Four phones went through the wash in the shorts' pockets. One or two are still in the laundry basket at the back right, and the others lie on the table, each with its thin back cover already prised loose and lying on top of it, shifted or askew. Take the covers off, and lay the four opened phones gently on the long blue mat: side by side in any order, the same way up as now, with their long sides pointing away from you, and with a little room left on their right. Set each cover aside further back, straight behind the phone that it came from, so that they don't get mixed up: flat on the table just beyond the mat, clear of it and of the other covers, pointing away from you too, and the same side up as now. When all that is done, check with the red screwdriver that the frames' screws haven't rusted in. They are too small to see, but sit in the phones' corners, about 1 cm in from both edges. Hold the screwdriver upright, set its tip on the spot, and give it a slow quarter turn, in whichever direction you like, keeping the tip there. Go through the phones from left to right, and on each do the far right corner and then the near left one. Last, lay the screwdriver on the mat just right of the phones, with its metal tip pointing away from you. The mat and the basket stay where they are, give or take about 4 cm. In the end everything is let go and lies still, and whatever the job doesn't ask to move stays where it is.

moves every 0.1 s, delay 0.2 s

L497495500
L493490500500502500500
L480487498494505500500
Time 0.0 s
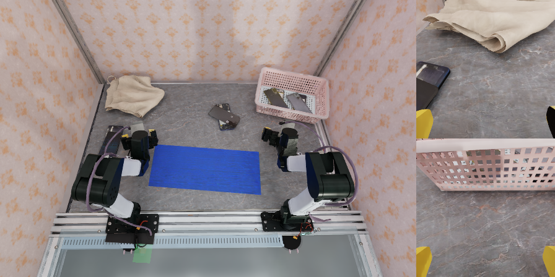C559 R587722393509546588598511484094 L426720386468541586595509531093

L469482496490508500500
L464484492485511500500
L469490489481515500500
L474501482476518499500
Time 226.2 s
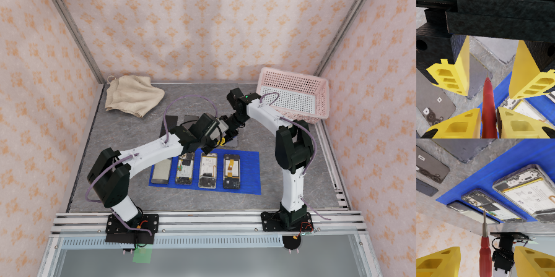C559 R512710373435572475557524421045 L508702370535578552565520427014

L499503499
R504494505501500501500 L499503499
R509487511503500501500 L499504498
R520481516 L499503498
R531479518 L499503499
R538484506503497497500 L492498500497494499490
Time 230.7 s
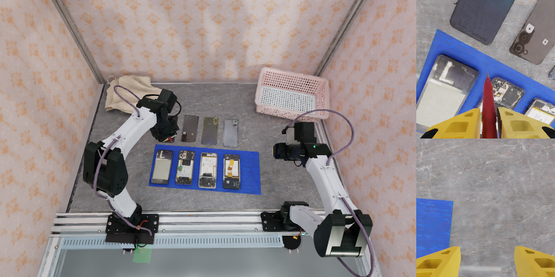C559 R582707359494588547600506501045 L463706372506598517589487545014

R510503506502501495500 L492523481488499505490
R508503505502501496500 L492523482488499505490
R507503505502501496500 L492523481488499506490
R507503504501501496500 L492523482488499506490
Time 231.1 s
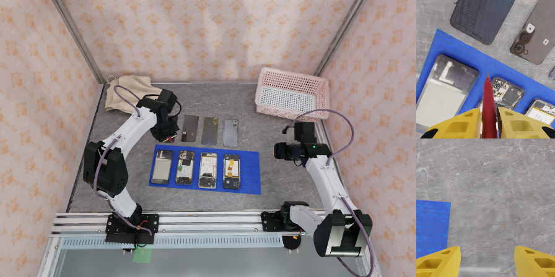C559 R583707360496587548600505501045 L463706372505598517589487545014

R506502504501501496500 L492523482488499505490
R506502504501501496500 L492523482488499505490
R506502504501501496500 L492523482488499506490
R506502504501501497500 L492523481488499506490
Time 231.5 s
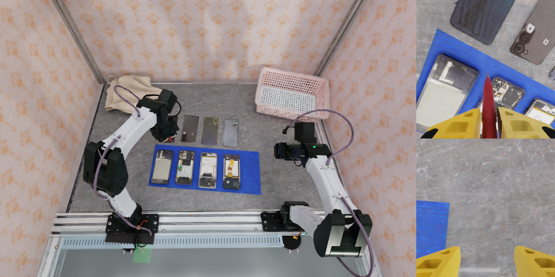C559 R584707360496587548600504501045 L463706372505598517589487545014

R505502504501500497500 L492523482488499505490
R505502504501500497500 L492523482488499506490
R505502504501500497500 L492523481488499506490
R505502504501501497500 L492523481488499506490
R505502504501500497500 L492523482488500506490
R505502504501501497500 L492523482488500506490
R505502503 L492523481488500506490
R505502503 L492523482488500506490
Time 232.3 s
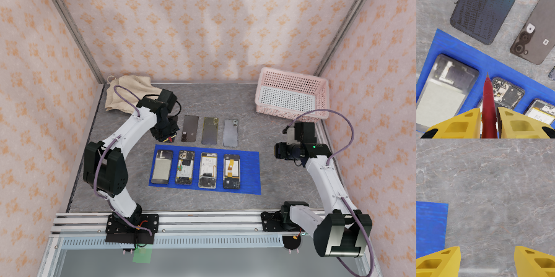C559 R584707360497587549600503501045 L463706372505598517588487545014

R504502503 L492523482488500506490
R504502503 L492523481488500506490
R504502503 L493522484488500505490
R504502503 L494520486489500505490
R504502503 L495519488489500505490
R503503503 L495520486489499505490
R502503501 L494521485489499505490
R501503501 L494520484489500505490
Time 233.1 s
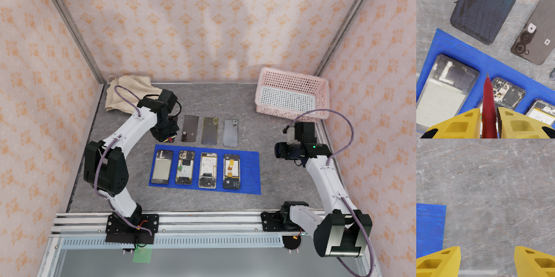C559 R585707360498587550600502500045 L463707372505599516588488545014

R501503500 L494519485489500505490
R500503500 L494519484489500505490
R500503500 L494519484489500505490
R500502500 L494519485489500505490
R500502500 L494519484489500505490
R500502500 L494519484489500505490
R500502500 L494519485489500505490
R500502500 L494519484489500505490
R500502500 L494519484489500505490
R500502500 L494519485489500505490
L494519485489500505490
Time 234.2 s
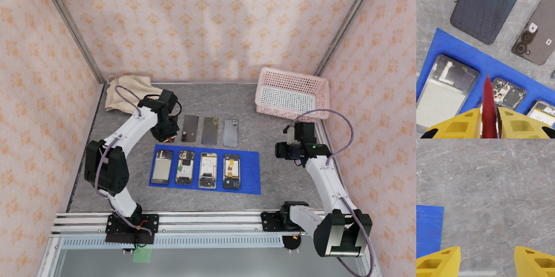C559 R585707361499587550600501500045 L463707372505599516588488545014

L494519484489500505490
L494518484489500505490
L494518484490500505490
L494518485490500505490
L494518484490500505490
L494518484490500505490
L494518484490500505490
L494518485490500505490
L494518485490500505490
L494517485490500505490
L494516485490500505490
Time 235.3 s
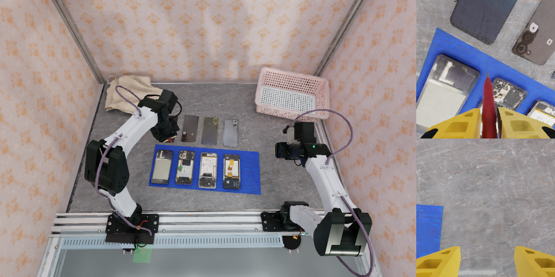C559 R585708361499587549600501500045 L463707372505599515588489545014

L494515485490500505490
L494515485491500504490
L494514485491500504490
L494514485491500504490
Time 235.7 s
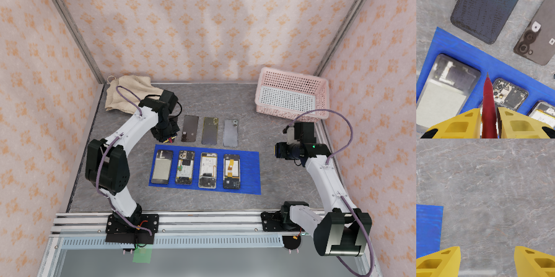C559 R585708361499587549600501500045 L463708372504599514589490545014

L494514485491500504490
L492516480489500506490
L490517475487501507490
L489519472486501507490
L489519473486501507490
L490518476487501507490
L491515479489501506490
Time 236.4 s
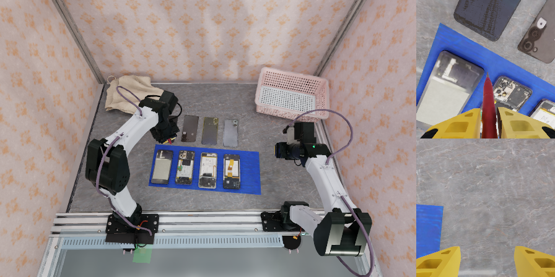C559 R585708361499587549600501500045 L463709370503599511589492546014

L491515481489501506490
L492515481490501506490
L493514484491501505490
L494513487492501504490
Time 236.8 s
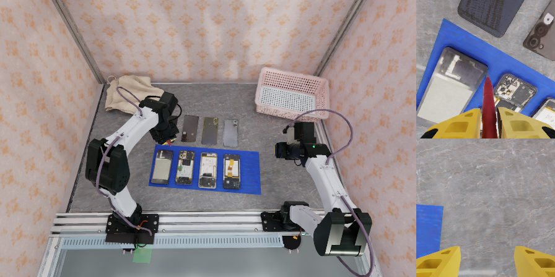C559 R585708361499587549600501500045 L462709369503599510589493546014

L495512490493500504490
L497511493495500503490
L498510495495501503490
L497510495495501503490
L498510495495501503490
L498510494496501503490
L498510495496501503490
L498510495496501503490
L497510494495500503490
L497510494495500503490
L497510494495501503490
L498510495496501503490
L498510494496501503490
L498510494495501503490
L497510494495500503490
L497510494495500503490
L498510494496501503490
L498510494496501503490
L498510494495501503490
L497510494495500503490
L497510494495500503490
L498510495496501503490
L498510494496501503490
L498510494495501503490
L497510494495500503490
L497510494495500503490
L498510494496501503490
L498510494496501503490
L497513493494501503490
L496515491493500504490
L496517490492501504490
L496520489491501504490
L495521487491501505490
L494521486490501505490
L494522486490501505490
L494524486489501505490
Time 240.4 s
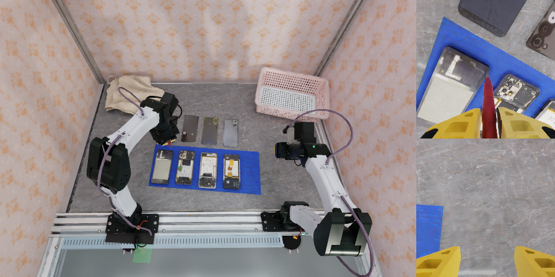C559 R585708361499587549600501500045 L462711369502600508589495546014

L494524486489501505490
L494524486489501505490
L494523486490501505490
L494523485490501505490
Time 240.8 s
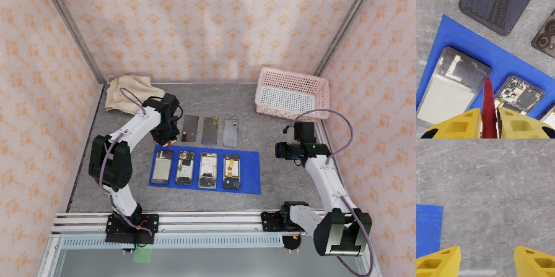C559 R585708361499587549600501500045 L462714369501600505589497546014

L494523485490501505490
L495523486490501505490
L495523487490501505490
L500500500500500500490
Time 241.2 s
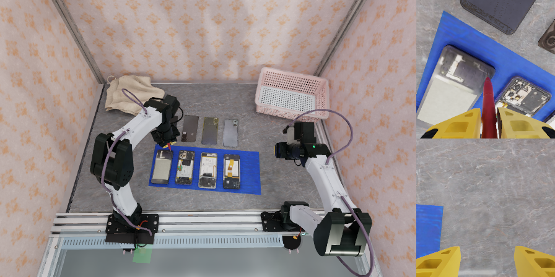C559 R585708361499587549600501500045 L462716368500600502589499546014

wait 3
L500502498499507501490
L500503498499514501490
L501503498499521501490
L501504498499525501490
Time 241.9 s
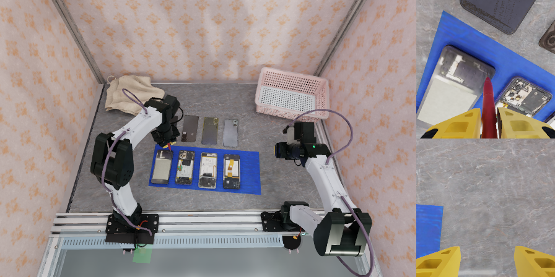C559 R585708361499587549600501500045 L462716369500600503590499543014

L500504497498527501490
L500504497498527501490
L500504496498527502490
L500504496498528502490
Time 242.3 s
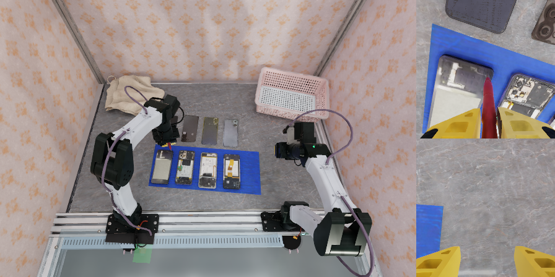C559 R585708361499587549600501500045 L462716369501600504597499525014

L500504496498528502490
L499504497498528502490
L499504497498528502490
L499504497498528502490
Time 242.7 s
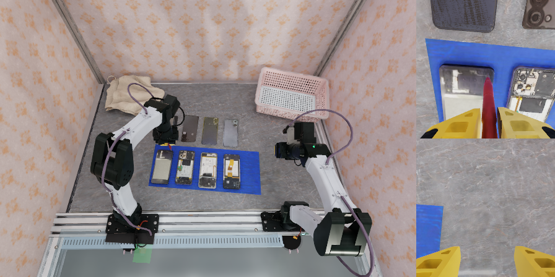C559 R585708361499587549600501500045 L462716370501600504600499502014

L500504497498528502490
L500504497498528502490
L500504497498528502490
L499504497498528502490
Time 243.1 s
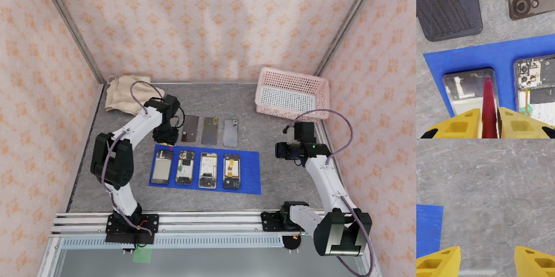C559 R585708361499587549600501500045 L462716370502600504597499475014

L500504497498528502490
L500504497498528502490
L500504497498528502490
L500504497498528502490
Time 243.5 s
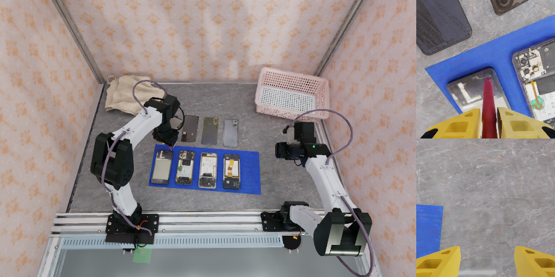C559 R585708361499587549600501500045 L462716370502600504588500452014

L500504497498528502490
L500504496498528502490
L500504496498528502490
L500504496498528502490
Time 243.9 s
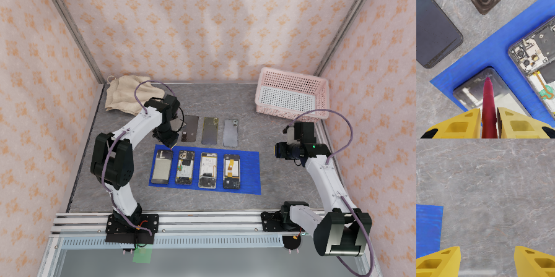C559 R585708361499587549600501500045 L462716370503600504574500432014

L500504496498528502490
L500504496498529502490
L500504496498529502490
L500504496498529502490
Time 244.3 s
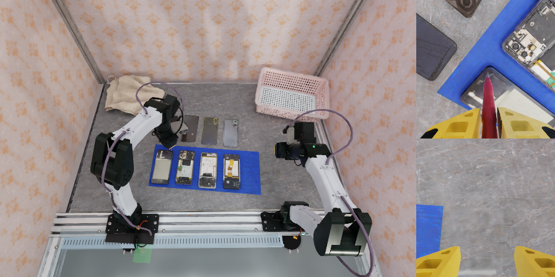C559 R585708361499587549600501500045 L463716370503600503558501418014

L500504496498521502490
L500504496498514501490
L500494496501508500490
L500484496504506499490
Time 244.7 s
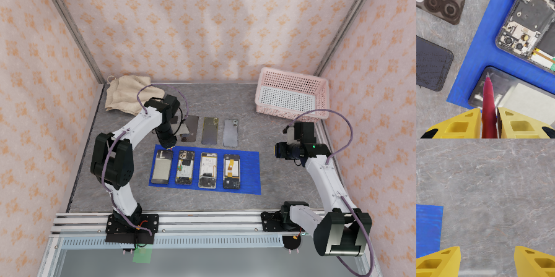C559 R585708361499587549600501500045 L463716371503600503538501407014

L493472482507504498490
L486462468510502497490
L479472455506501498490
L476489450
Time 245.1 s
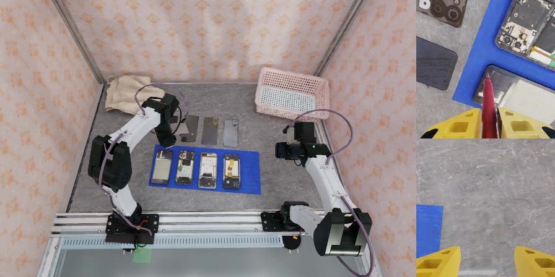C559 R585708361499587549600501500045 L462709369506599511535508407014

L476507449495501503490
L481514460492501504490
L480511459493500504490
L479508457496500503490
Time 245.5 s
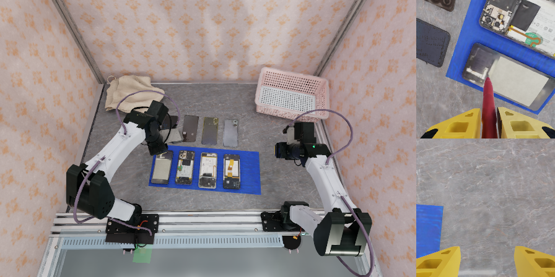C559 R585708361499587549600501500045 L457704356508598516536512407014

L475509450497500502490
L480507459497500502490
L482511464494500503490
L485517468492500504490
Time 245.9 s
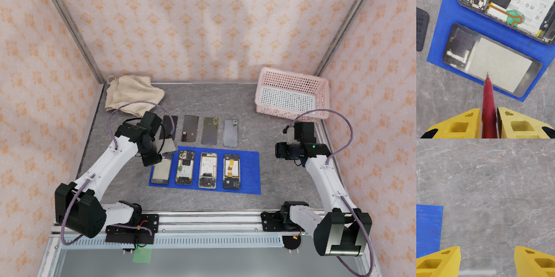C559 R585708361499587549600501500045 L453704348509598518537514408014

L485521467490500505490
L486518469491500505490
L487514473492500504490
L488513476493500504490
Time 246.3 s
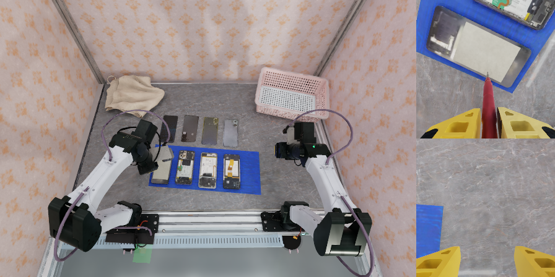C559 R585708361499587549600501500045 L450707341508598517538513408014

L489512478493500504490
L491513480492501504490
L491514482491501505490
L492513483491501505490
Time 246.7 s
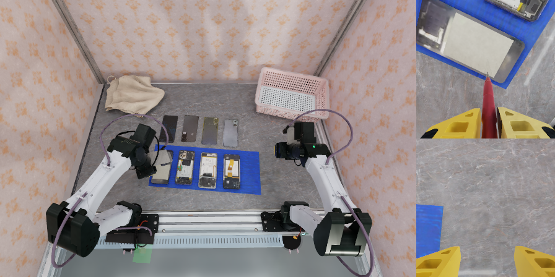C559 R585708361499587549600501500045 L448709338508598516538512408014

L492512484491501504490
L493510488493501504490
L494508490494501503490
L495508491494501503490
L495508491494501503490
L495508491494501503490
L495508491495501503490
L495508491495501503490
L495508491495501503490
L495508491495501503490
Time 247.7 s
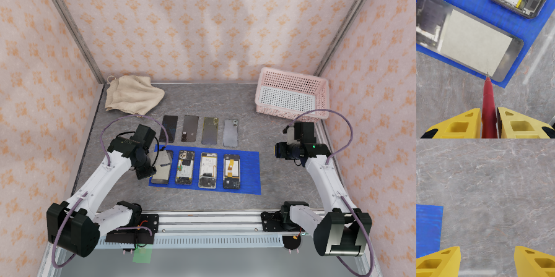C559 R585708361499587549600501500045 L448709338507599515538511408014

L495508491495501503490
L495508491495501503490
L496506492495501503490
L496504494496501503490
L497502495497500502490
L498501496
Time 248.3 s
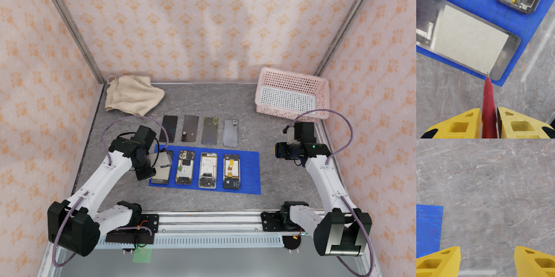C559 R585708361499587549600501500045 L448711336506599512537508408014

L498501496
L498501497
L498501497
L498501497
L498501497
L498501497
L498500497
L499500498
hold
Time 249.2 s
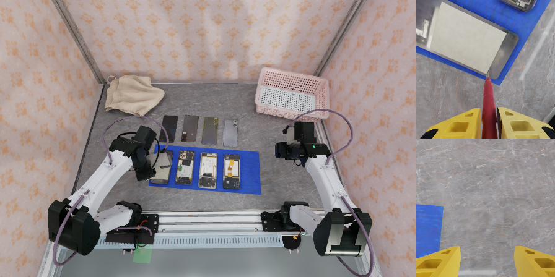C559 R585708361499587549600501500045 L447711336506599510537507407014

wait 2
L500503500499500501490
L500506500497500502490
L500507500496500502490
L500508501495500502490
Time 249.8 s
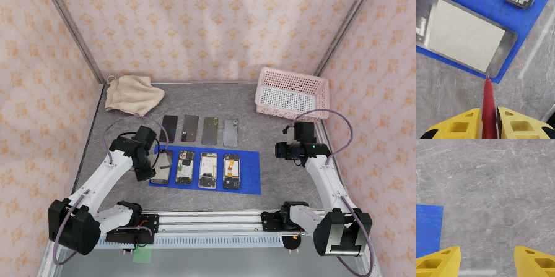C559 R585708361499587549600501500045 L447711335505599509537507407014

L500508501495500501490
L501507501496500501490
L501506501497500501490
L501506501497500501490
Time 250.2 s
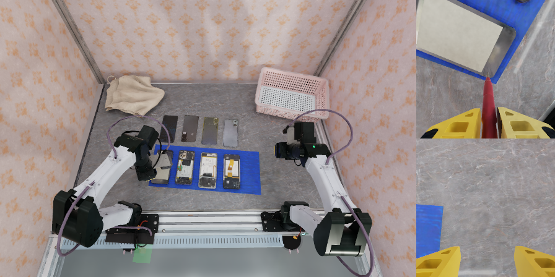C559 R585708361499587549600501500045 L447714335502600503537502407014

L501507501496500501490
L500500500500500500490
hold
L500499500
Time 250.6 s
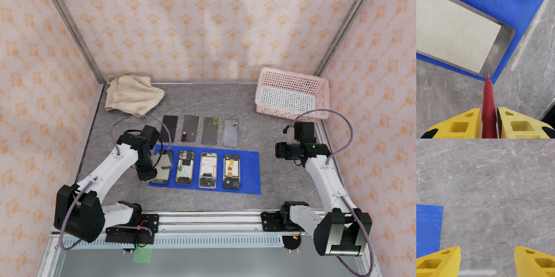C559 R585708361499587549600501500045 L447716335501600499537499407014

L500498500
L500497500
L500496500
L500495500
L500494500
L500493500
L500493500
L500494500500493500490
L500494500500486500490
L500495500500480500490
L500495501500476500490
L501495502500474500490
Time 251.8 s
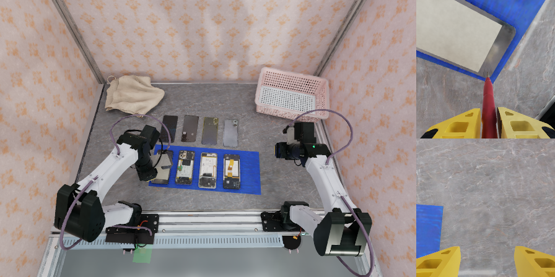C559 R585708361499587549600501500045 L447716335501600499542498409014

L501495502501473500490
L501495503501472500490
L501495503501472500490
L501495503501472500490
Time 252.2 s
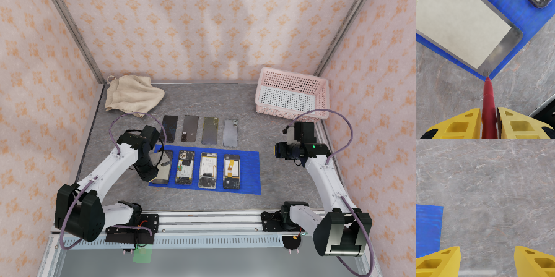C559 R585708361499587549600501500045 L446716334500600498563499422014

L501495503501472500490
L501495503501472500490
L501495503501472500490
L501495503501472500490
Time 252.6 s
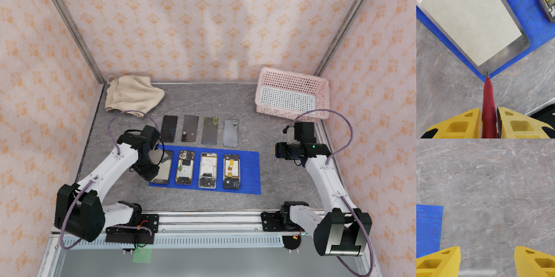C559 R585708361499587549600501500045 L446716334500600498580499440014

L501495503501472500490
L501495504501472500490
L501495504501471500490
L501495504502471500490
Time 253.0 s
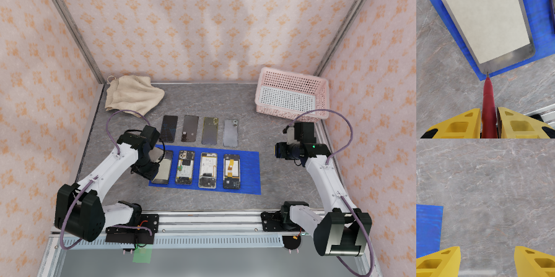C559 R585708361499587549600501500045 L446716334499600498592500461014

L501495504502471500490
L501495504502472500490
L501495504502472500490
L501495504502472500490
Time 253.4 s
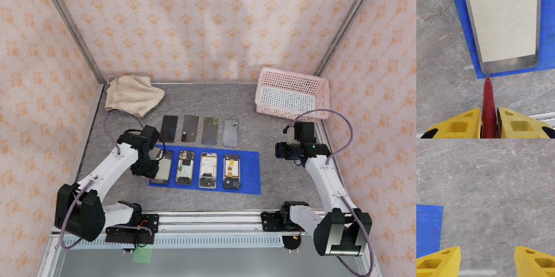C559 R585708361499587549600501500045 L446716333498600498599501485014

L501495504502472500490
L501495504502472500490
L501495504502472500490
L501495504502472500490
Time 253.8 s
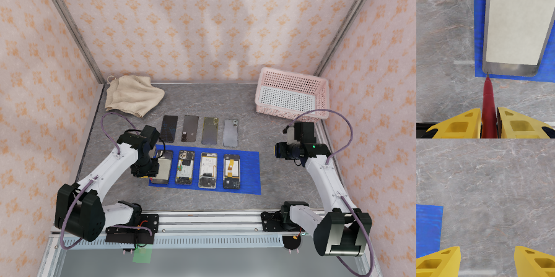C559 R585708361499587549600501500045 L446716333498600498600502509014

L501495504502472500490
L501495504502472500490
L501495504502472500490
L501495504502479500490
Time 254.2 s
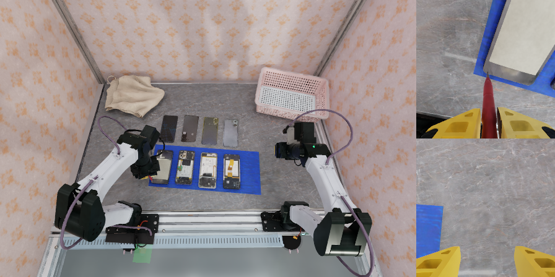C559 R585708361499587549600501500045 L446716333498600498595503532014

L501495504501486500490
L502486505507491497490
L502477507513494495490
L511465519516498494490
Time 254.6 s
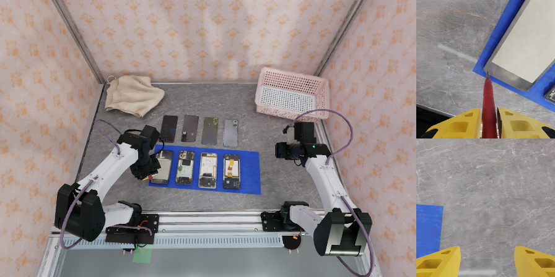C559 R585708361499587549600501500045 L446716333497600498589504546014

L519457530517501493490
L527466539510504496490
L532480539503506498490
L533493536498506500490
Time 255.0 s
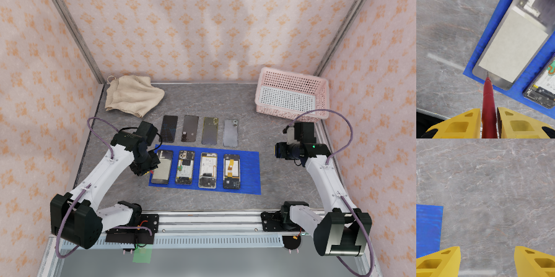C559 R585708361499587549600501500045 L450705340503599512589492545014

L535495534498506500490
L537492534501506499490
L539491534502506499490
L540492531502506498490
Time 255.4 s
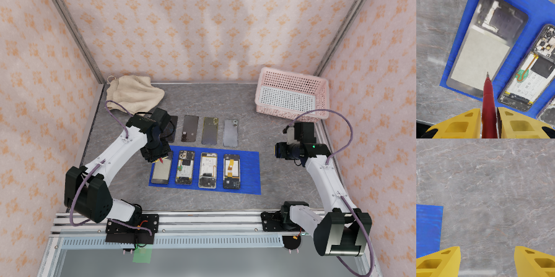C559 R585708361499587549600501500045 L459706351501600506592496538014

L540494530503506498490
L540494527503506498490
L540495525503506498490
L538496522503505498490
